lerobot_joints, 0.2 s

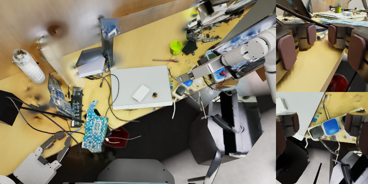R joints -25 57 56 -86 68 105 4, 597 -253 169, 24 29 -93, 52 -85 -14, 101. L joints 134 51 83 86 14 55 139, 309 348 19, 83 -56 -8, -56 -83 0, 34. Camera 73 -18 1241, 37 1 -93, 2 -100 0
{"right_j1.pos": -25.4, "right_j2.pos": 56.6, "right_j3.pos": 56.0, "right_j4.pos": -86.4, "right_j5.pos": 68.1, "right_j6.pos": 105.2, "right_j7.pos": 3.8, "right_grip.pos": 100, "left_j1.pos": 133.5, "left_j2.pos": 51.3, "left_j3.pos": 83.4, "left_j4.pos": 85.7, "left_j5.pos": 14.2, "left_j6.pos": 55.1, "left_j7.pos": 138.5, "left_grip.pos": 34}

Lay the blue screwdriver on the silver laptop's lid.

{"right_j1.pos": -25.4, "right_j2.pos": 56.6, "right_j3.pos": 56.0, "right_j4.pos": -86.4, "right_j5.pos": 68.1, "right_j6.pos": 105.2, "right_j7.pos": 3.8, "right_grip.pos": 100, "left_j1.pos": 133.4, "left_j2.pos": 51.3, "left_j3.pos": 83.6, "left_j4.pos": 86.0, "left_j5.pos": 14.2, "left_j6.pos": 54.6, "left_j7.pos": 138.4, "left_grip.pos": 35}
